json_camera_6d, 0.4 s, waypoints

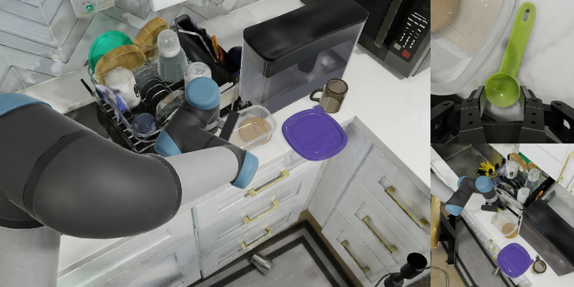R -26 -12 1070, 0 34 94, -39 87 -31, 39. Camera 1144, 0 -56 -83
{"arm": {"position": [-0.026, -0.012, 1.070], "rotation": [0.921, 0.366, -0.136, -0.390, 0.865, -0.315], "gripper": 0.039}}

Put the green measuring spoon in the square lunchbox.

{"arm": {"position": [-0.028, -0.014, 1.061], "rotation": [0.919, 0.370, -0.138, -0.395, 0.864, -0.313], "gripper": 0.000}}
